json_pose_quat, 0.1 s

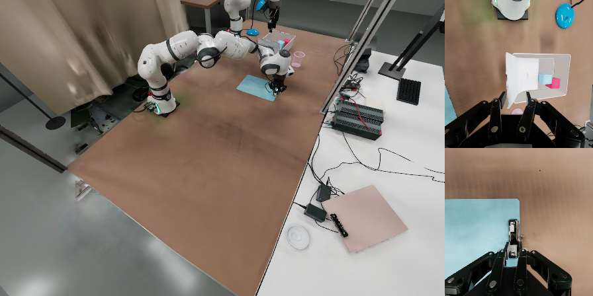R 630 11 20, -1 26 -97, 100 3 0, 26. L 369 461 246, 3 26 -97, 9 96 26, 53. Camera 857 -1151 898, -30 48 -82, 86 51 -1
{"right": {"position": [0.630, 0.011, 0.020], "rotation": [0.094, -0.691, -0.711, -0.089], "gripper": 0.026}, "left": {"position": [0.369, 0.461, 0.246], "rotation": [0.007, 0.047, 0.990, 0.129], "gripper": 0.053}}

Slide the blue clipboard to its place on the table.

{"right": {"position": [0.629, 0.010, 0.018], "rotation": [0.094, -0.689, -0.713, -0.089], "gripper": 0.001}, "left": {"position": [0.368, 0.454, 0.235], "rotation": [0.006, 0.047, 0.987, 0.152]}}
